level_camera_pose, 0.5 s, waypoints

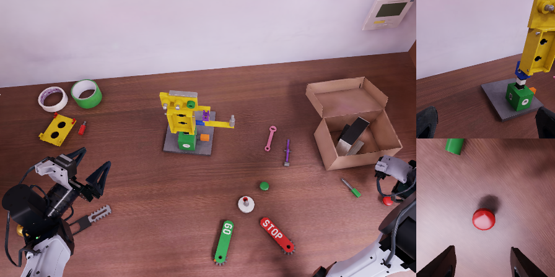R 496 838 271, -1 100 -1, 58 1 81, 44. L -291 704 318, 49 8 87, 87 -7 -49, 76. Camera 919, -2 88 47, 100 2 0
R624710318499600499558501581044 L427676330549508587587493451076

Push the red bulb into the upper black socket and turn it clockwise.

R624717317499600499559501581044 L427676330549508587587493451077
